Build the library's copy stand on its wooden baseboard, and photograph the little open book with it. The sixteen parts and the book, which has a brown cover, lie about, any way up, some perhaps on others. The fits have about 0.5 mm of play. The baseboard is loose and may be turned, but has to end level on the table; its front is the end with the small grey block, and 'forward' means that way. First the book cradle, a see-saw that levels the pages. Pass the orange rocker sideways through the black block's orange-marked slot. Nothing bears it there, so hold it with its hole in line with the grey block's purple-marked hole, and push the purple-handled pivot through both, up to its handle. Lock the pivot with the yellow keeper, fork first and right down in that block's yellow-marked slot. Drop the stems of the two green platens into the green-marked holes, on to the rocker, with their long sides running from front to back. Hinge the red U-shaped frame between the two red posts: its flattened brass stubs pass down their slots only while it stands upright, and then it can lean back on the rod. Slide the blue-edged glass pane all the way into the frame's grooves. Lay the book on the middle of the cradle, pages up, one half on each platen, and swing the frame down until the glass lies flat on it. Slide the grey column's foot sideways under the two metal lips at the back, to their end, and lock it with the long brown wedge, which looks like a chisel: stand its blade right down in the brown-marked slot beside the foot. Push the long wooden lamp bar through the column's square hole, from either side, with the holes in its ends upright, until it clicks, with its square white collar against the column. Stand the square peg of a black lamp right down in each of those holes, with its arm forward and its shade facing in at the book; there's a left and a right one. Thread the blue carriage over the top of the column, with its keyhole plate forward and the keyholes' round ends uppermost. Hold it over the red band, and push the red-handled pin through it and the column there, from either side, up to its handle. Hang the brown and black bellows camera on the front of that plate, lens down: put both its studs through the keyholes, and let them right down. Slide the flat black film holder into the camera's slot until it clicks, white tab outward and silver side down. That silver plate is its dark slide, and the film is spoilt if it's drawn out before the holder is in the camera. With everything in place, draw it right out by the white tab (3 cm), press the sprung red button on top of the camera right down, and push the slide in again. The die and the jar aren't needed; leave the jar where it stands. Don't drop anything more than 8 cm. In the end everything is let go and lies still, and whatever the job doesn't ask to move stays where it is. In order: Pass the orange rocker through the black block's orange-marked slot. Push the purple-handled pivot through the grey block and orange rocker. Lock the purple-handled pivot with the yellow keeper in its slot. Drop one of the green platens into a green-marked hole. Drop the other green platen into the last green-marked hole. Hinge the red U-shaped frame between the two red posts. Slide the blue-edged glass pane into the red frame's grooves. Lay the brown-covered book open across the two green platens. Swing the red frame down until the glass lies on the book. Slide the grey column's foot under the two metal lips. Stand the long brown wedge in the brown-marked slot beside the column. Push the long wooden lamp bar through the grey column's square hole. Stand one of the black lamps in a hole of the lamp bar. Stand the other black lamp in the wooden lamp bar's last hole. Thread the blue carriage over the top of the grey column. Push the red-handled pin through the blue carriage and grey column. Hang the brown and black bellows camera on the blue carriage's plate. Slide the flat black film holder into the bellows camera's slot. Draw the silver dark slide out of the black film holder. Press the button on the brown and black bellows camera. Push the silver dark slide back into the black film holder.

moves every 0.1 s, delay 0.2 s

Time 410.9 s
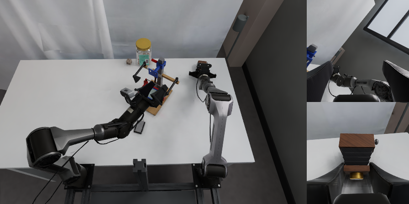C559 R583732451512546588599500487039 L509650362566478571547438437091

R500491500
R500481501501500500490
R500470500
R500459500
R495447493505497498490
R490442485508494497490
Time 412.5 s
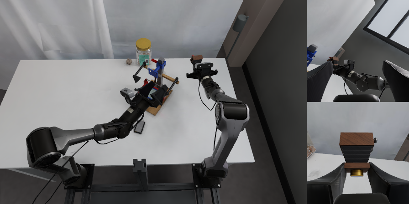C559 R565694426486529595599498516036 L509650362566478571547438437091

R469468469510487501490
R470469469509487501490
R470469468509487501490
R471470468509488501490
R470471467509487501490
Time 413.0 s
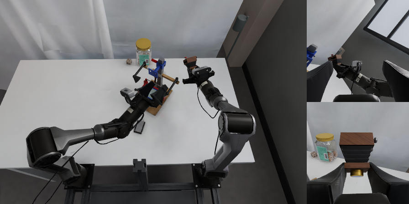C559 R553683413470519593595496532036 L509650362566478571547438437091

R470471466509487501490
R472472467508487501490
R471472466508487501490
R471473464508487501490
R472474465508487501490
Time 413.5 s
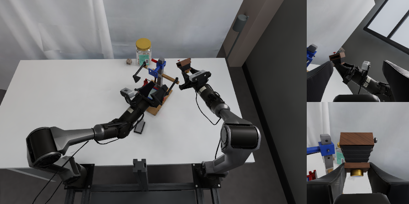C559 R543673401456511589589492545036 L509650362566478571547438437091

R472475464508487501490
R472476462508487501490
R473478463508487501490
R473480462508486501490
R472481460508486501490
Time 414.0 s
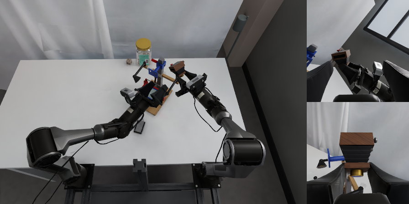C559 R533665388443503582581488557036 L509650362566478571547438437091

R473482460507487501490
R473482460507487501490
R474483461507487501490
R476485464507487501490
R482489473506490501490
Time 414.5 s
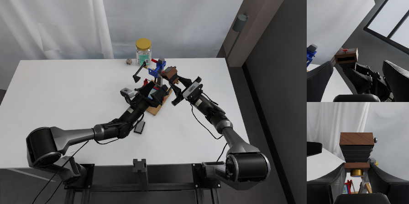C559 R523658375431497572572482567036 L509650362566478571547438437091

R485494477504493501490
R486497478503496501490
R489497482502497501490
R491498487
R493499489
